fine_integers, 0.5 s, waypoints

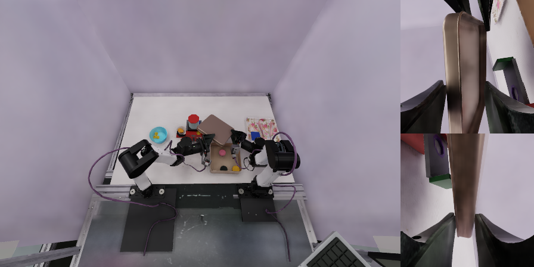R 329 -189 116, 58 81 -7, 31 -13 94, 20. L 268 -63 160, 30 -94 -13, 2 15 -99, 47. Camera -164 14 945, 51 -1 -86, 0 -100 1
32920,-18942,11644,9981,19246,19896,2049,26762,-6321,15972,-2667,21758,-18871,4679

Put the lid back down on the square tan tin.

32919,-18942,11634,9964,19243,19899,1541,26929,-5233,16093,-5890,20766,-16117,4646
